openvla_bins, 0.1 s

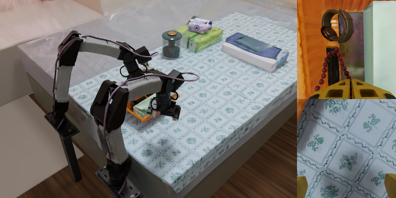R 67 74 1173, 7 57 82, 97 17 -20, 79. L -32 -54 1389, 32 66 68, 68 34 -65, 1. Camera 943, 0 -77 -64

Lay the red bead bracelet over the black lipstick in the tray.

128 128 128 128 128 128 216 128 132 130 128 127 129 0
